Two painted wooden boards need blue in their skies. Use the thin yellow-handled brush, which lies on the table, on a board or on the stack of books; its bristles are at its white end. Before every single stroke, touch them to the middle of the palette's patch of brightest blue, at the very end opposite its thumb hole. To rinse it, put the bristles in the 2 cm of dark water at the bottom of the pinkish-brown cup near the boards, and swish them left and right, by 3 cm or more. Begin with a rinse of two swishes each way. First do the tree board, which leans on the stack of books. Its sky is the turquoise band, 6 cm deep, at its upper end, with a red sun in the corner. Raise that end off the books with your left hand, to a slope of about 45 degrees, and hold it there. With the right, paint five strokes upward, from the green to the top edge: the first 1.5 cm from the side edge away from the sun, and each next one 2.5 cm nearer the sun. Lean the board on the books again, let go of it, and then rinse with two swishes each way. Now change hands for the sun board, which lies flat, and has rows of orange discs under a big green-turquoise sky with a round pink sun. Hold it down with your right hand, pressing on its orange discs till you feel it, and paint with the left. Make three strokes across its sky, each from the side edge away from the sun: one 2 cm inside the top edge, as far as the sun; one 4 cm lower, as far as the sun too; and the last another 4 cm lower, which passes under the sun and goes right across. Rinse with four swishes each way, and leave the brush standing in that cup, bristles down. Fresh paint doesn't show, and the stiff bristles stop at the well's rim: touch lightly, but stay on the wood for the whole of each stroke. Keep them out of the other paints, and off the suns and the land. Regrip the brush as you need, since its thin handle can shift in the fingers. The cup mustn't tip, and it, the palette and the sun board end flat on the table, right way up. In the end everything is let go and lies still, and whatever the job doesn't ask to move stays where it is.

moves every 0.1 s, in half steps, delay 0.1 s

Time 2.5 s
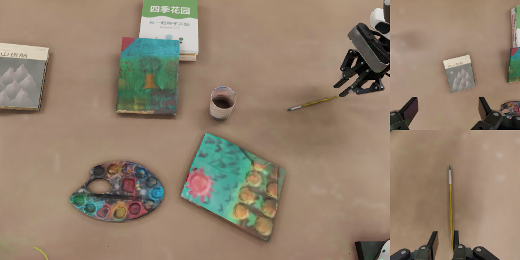C564 R614671364468594487469503595027e632522291 L382560394501600497599499488088e373515280

R495494506
R495494506
R496494504
R497496501
R499496497
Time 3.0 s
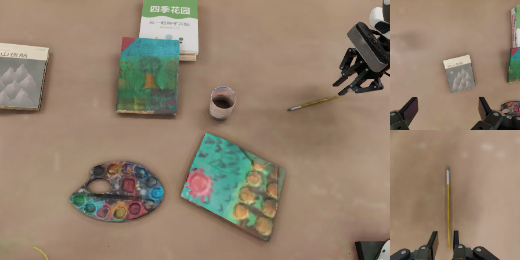C564 R614671365468594489469501595027e632522291 L382560394501600497599499488088e373515280

R500496496
R500496496
R500496496
R500496496
R501496498
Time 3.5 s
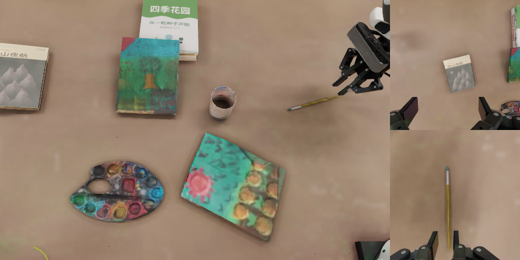C564 R614671364468594489469500595027e632522291 L382560394501600497599499488088e373515280

hold
hold
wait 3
R498512499
R494524499
R487540498
